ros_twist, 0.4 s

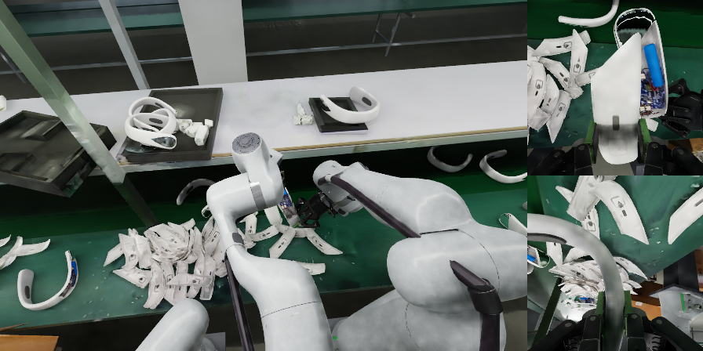R 392 -128 202, -8 65 -76, -93 -33 -18, 20. L 413 -25 367, 22 -16 -96, 6 -98 17, 46. Camera -81 21 1073, 64 -4 -76, -10 -99 -3

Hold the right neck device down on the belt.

right_twist: {linear: {x: -0.025, y: 0.045, z: 0.011}, angular: {x: 0.17, y: 0.14, z: -0.07}}
right_gripper: {position: 0.000}
left_twist: {linear: {x: 0.002, y: 0.005, z: 0.007}, angular: {x: 0.09, y: 0.02, z: 0.07}}
left_gripper: {position: 0.007}
